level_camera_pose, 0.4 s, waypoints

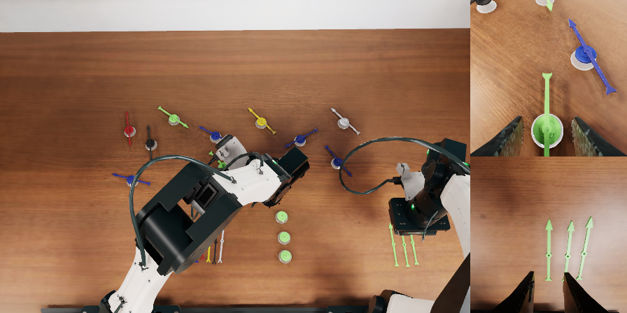R 347 831 179, 0 100 -10, 100 0 1, 22. L -33 874 338, -52 64 56, 74 2 67, 39. Camera 897, -1 92 38, 100 1 0
R587708295500600490600500501022 L492719335448564556574502567039

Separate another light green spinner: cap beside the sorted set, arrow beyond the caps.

R587708295500599489600500499024 L491720334448565556574502567040
